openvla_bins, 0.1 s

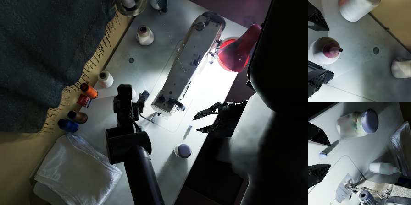R 177 88 943, -73 35 59, -31 -94 17, 37. L -99 -27 985, -2 -46 89, 100 0 2, 76. Camera 1000, 0 -18 -98

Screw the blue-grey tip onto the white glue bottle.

124 130 134 128 128 128 89 127 132 117 128 128 128 187
